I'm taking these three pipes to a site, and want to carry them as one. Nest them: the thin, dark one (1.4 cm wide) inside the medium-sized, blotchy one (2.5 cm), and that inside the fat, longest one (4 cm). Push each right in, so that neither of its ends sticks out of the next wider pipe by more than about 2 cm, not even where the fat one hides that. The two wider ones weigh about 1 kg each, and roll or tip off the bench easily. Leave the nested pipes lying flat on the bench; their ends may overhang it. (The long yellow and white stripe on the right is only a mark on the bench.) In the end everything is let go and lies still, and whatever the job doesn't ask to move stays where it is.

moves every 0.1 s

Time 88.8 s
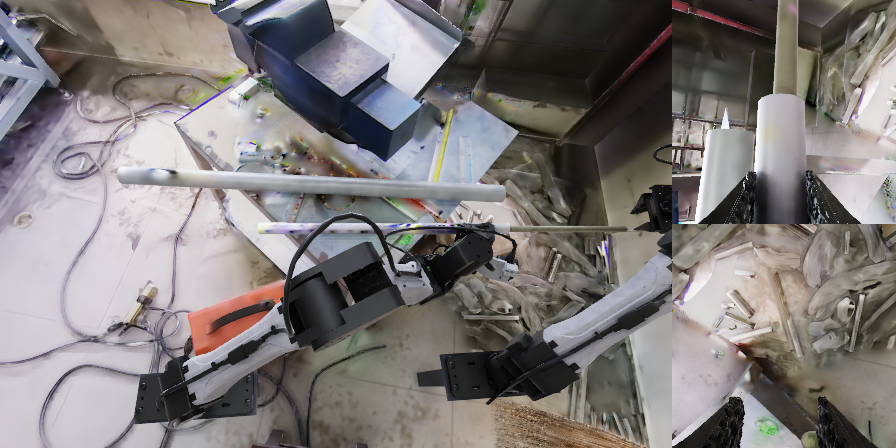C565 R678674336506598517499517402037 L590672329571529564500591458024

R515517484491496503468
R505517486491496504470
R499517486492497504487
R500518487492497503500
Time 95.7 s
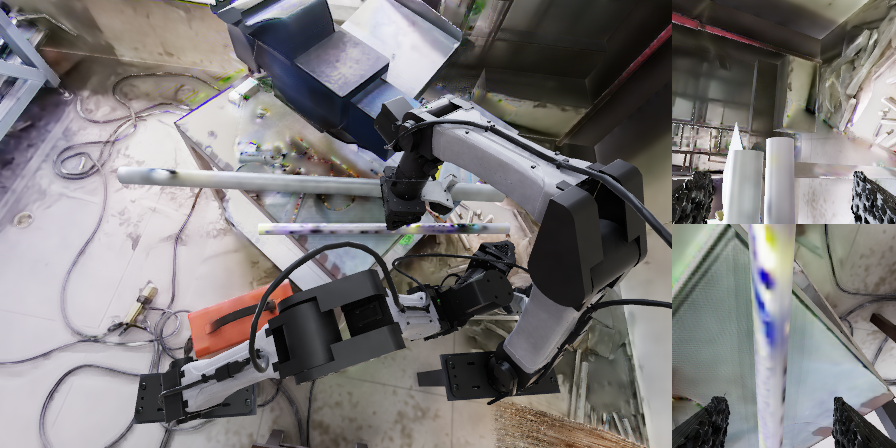C565 R531658328489599488505488401053 L591664311572528564501591459068

R503503506501501497500
R503501503
R502500501
hold
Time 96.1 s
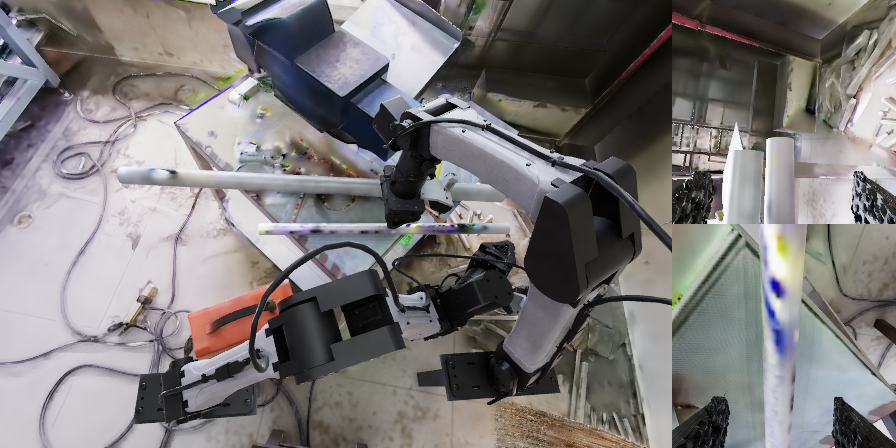C565 R532659329491599489504489401053 L591664311572528564501591459068

hold
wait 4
R499508498 L500499502
R498516497500499500500 L500499505
R498529495 L500499509
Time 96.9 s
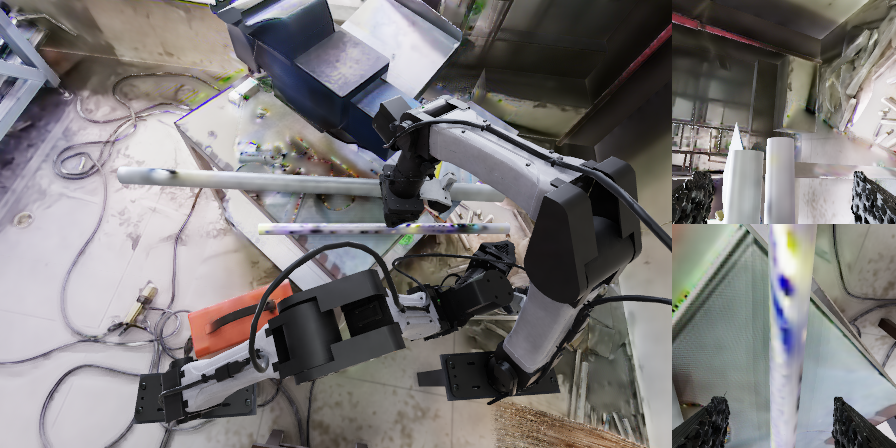C565 R532660330490599490504491401053 L591664311572528564501591459068

R499541492 L501498513
R499539493 L502499512
R497533496 L501499514
R497522497 L500502512
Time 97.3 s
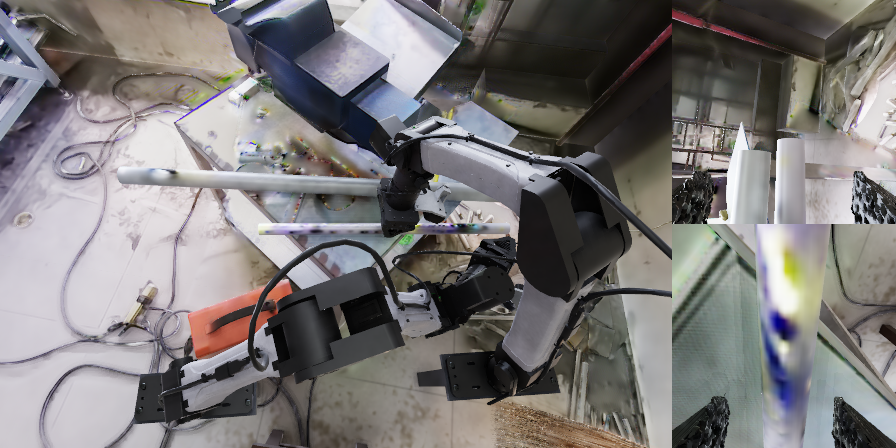C565 R532670329491599489504490401053 L591662312571527565502591459068

R498516496 L500504509
R499512494499498500460 L501505506
R500510493498498499460 L502505504
R500509492498498499466 L502505504
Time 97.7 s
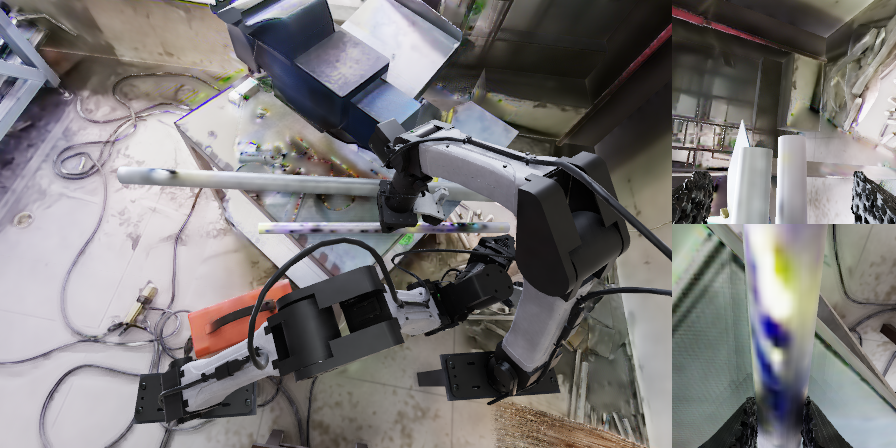C565 R532671328490599489504489401024 L591662313571527565502591459068

R500509497500498500477 L502505504
R500509497500498500477 L501505504
R500509497499498500477 L500508503
R500505497 L499509501
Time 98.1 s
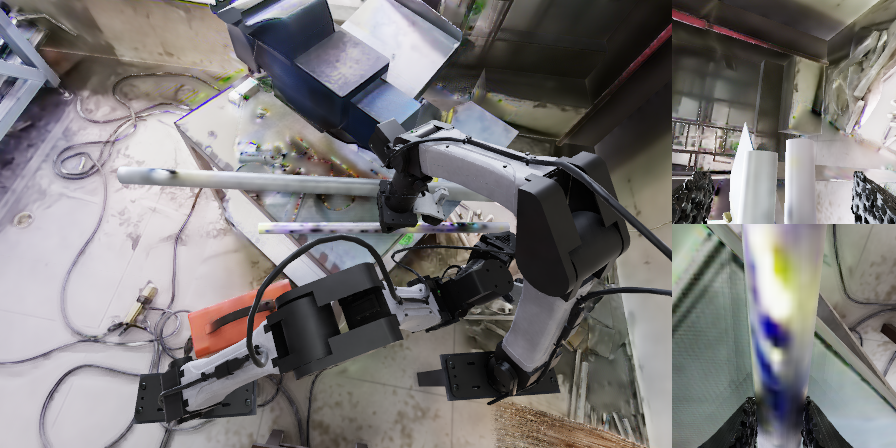C565 R532671328490599489504489401024 L591661314572526564502591460068

R500502497 L500509500
R500496497 L500508499
R500489497 L500508499
R500486497 L499508499
R500483497 L499508500
R500483497 L499508500
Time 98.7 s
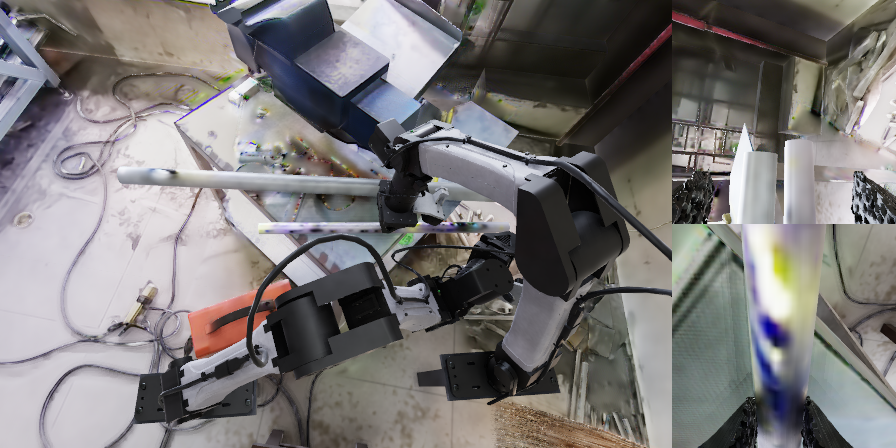C565 R532671328490599489504489401024 L591661314572527564502591460068

R500484497 L499507500
R500484497 L499506500
R500484497 L500503500
R500484497
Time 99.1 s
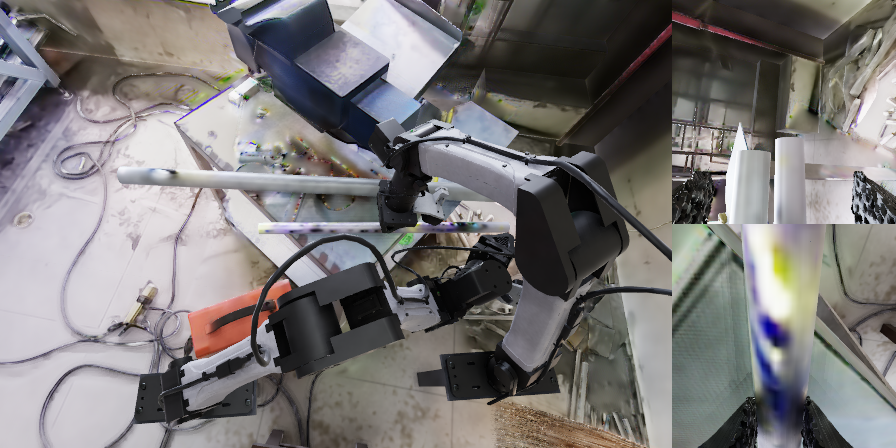C565 R532671328490599489504489401024 L591663314572528564501591459068

R500484497
R500484496
R499485497
R499488497
